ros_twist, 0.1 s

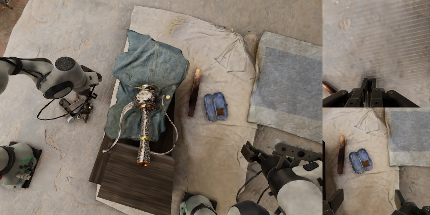R 344 -532 392, 46 -1 -89, 0 -100 2, 87. L 398 238 14, -17 4 -99, -20 -98 0, 11. Camera 277 -207 1045, 16 5 -99, 27 -96 0

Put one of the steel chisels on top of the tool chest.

right_twist: {linear: {x: 0.000, y: 0.000, z: 0.000}, angular: {x: 0.00, y: 0.00, z: 0.00}}
right_gripper: {position: 0.088}
left_twist: {linear: {x: 0.005, y: 0.004, z: 0.119}, angular: {x: 0.00, y: 0.00, z: 0.00}}
left_gripper: {position: 0.000}
